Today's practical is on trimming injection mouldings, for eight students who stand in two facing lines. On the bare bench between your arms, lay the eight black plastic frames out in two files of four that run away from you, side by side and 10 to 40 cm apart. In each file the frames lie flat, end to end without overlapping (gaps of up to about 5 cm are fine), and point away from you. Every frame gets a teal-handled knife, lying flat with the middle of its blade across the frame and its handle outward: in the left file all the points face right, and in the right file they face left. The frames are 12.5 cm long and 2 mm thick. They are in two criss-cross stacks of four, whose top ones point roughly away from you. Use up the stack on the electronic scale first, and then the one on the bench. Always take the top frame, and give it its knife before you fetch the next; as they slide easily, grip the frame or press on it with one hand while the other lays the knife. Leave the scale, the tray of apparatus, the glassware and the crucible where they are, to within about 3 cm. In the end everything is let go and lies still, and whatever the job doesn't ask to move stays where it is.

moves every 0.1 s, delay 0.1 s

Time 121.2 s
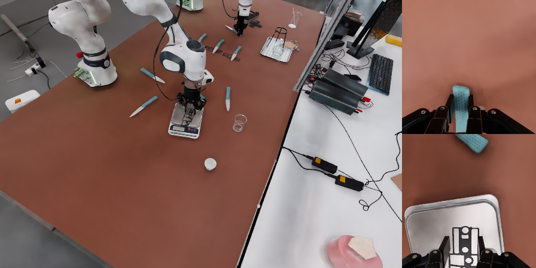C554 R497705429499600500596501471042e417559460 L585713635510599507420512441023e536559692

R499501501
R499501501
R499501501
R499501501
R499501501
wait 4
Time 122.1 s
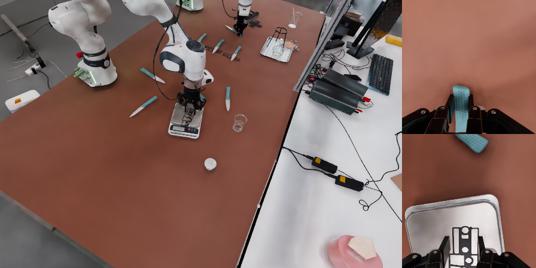C554 R497705429499600500596501471042e416559460 L584713635510599507420512441022e536559692

hold
hold
hold
hold
hold
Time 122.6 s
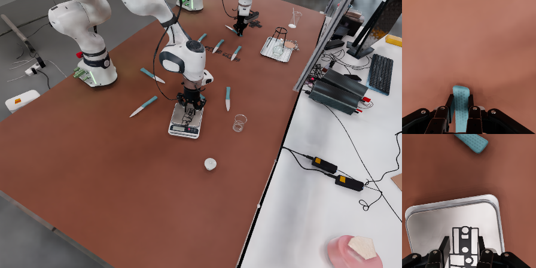C554 R497705429499600501596501471042e416559460 L584713635510599506420512441022e536558692

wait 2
R499497501 L500496499
R499493501 L500492500
R498484505 L498482500
R498475509 L496474501
R496471520499496500490 L487471504501493500490
R494468529498493499490 L478471507502485501490
R491472538497491499490 L470478508502478501490
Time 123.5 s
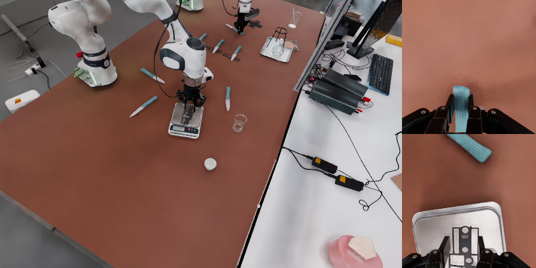C554 R496702433498600503596503473042e415558462 L584707633510599505422511438022e533556695

R489477542497490499490 L464484508502474501490
R488482544497489499490 L461490508502472501490
R490485544497489498490 L460494507502471502490
R492488543497489498490 L460496506502471502490
R493489543497489497490 L462497505502471501490
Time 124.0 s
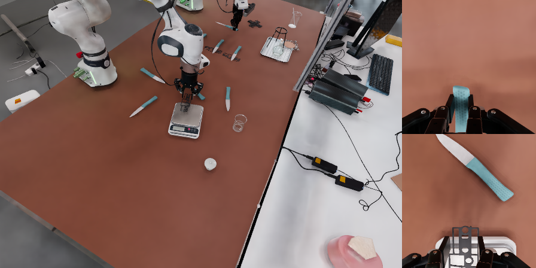C554 R492699450496600503599504485042e410553470 L572704636508599508445511417022e526552698

R495489543497489496490 L462497505502471501490
R495489543497489496490 L462497505502470501490
R496489542497489496490 L462496505502470501490
R496489542497489496490 L462496504502470501490
R497489542497489496490 L462496504501471501490
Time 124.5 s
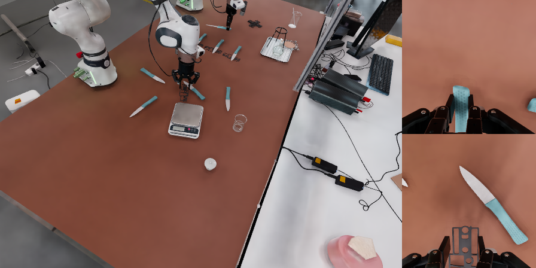C554 R488700468495600503600505499042e408550476 L560705637503599510479511403022e521550698

R498489543498489495490 L462496503501471500490
R498490543498488495490 L463496503501471500490
R499490543498488495490 L463496502501471500490
R499490543497488496490 L463496502500471500490
R499490544498489495490 L463496501500471500490
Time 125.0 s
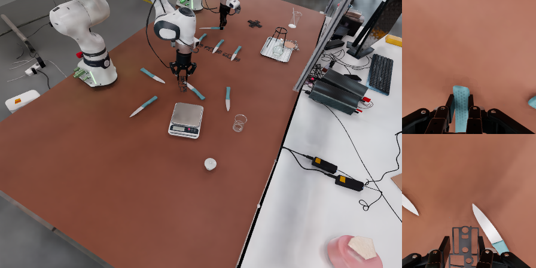C554 R484700486495600502599505514042e407549482 L547706639499599512515512402022e517548699

R500489544498489495490 L463496500500471500490
R500490544498490495490 L463496499499471500490
R500490544498490495490 L463496498499471500490
R501490545498490495490 L464496498499471499490
R501490546498490495490 L464496498499471499490
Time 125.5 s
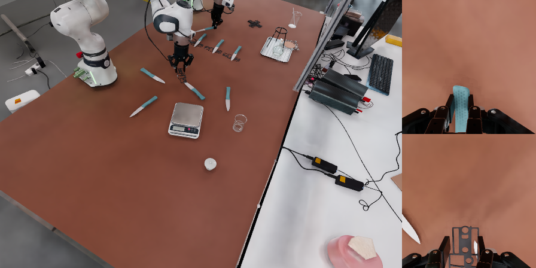C554 R480701503495600502596504529042e406548487 L535706641494599512549513414022e512547701

R501490547498491495490 L464496498498471499490
R501491547498491495490 L463497498498471499490
R502492548498491495490 L463497498498471499490
R502493548498491495490 L467496498499474499490
R503493549498491495490 L470495497499477499490
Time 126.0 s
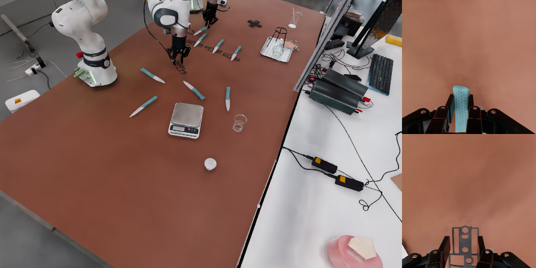C554 R476700521495600502590504543042e406548491 L522707642490599509577513437022e508546702

R504494550499491495490 L474495496498480499490
R505495552499491495490 L478495495498486499490
R506496554500491496490 L482495495498491499490
R507497555501491496490 L484495495498495500490
R507497556501491497490 L487495494498497500490
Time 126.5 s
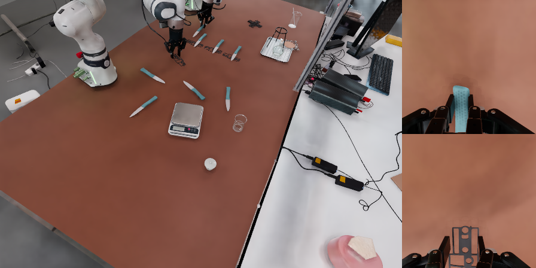C554 R472700537496600499583503555042e407548495 L515707643490599507588513454022e505546703

R507498556501491497490 L489495494
R506498557500491497490 L491495493
R505498557500491498490 L492495493
R504498557500491498490 L493495493
R505498557500492498490 L493495493
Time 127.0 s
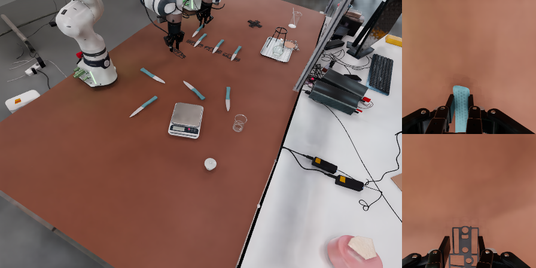C554 R469701555497600500574502567042e412551498 L514708644489599507589513455022e504545704

R505498557500492498490 L493495493
R505498557500492498490 L494495494
R505498557500491498490 L496496495
R505499557500491497490 L499498497
R505500557500491497490
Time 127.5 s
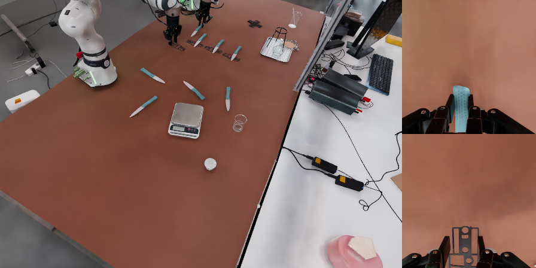C554 R465701573497600500564502577042e418555502 L512706642490599505589511455022e503545704

R505501557500492497490
R506503556499492497490 L502501501
R506505556499492497490 L502501501
R507507556499492497490 L501501501
R507510556500492497490
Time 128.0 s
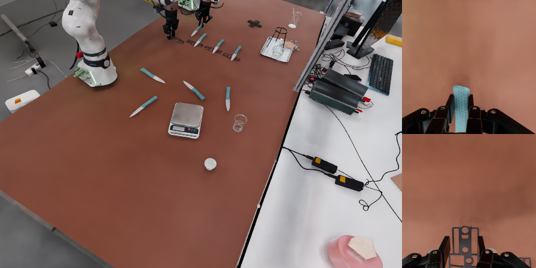C554 R461702591497600500552502585042e424560508 L512706642490599505589511455022e503545705

R508512554500494497490
R509514549500496497490
R511512539499498497490
R512512534499500496490
R514511529499502496490
